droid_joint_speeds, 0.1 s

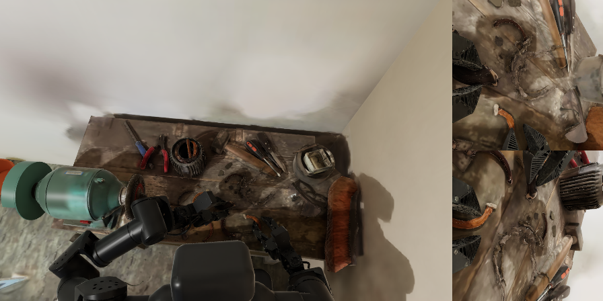R joints 53 -11 -2 -148 4 33 21, 284 -162 25, 73 36 -57, 45 -89 0, 29. L joints -25 42 -47 -135 48 64 4, 340 -35 46, 32 -64 -70, -90 -44 -1, 22. Camera 62 -35 1154, 42 -1 -91, -3 -100 0

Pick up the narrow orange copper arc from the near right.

[-0.02, -0.02, 0.03, 0.06, 0.02, -0.03, -0.02, 0.71, 1.29, 0.22, 1.10, -0.38, 0.59, -0.23, 1.17, 1.00]
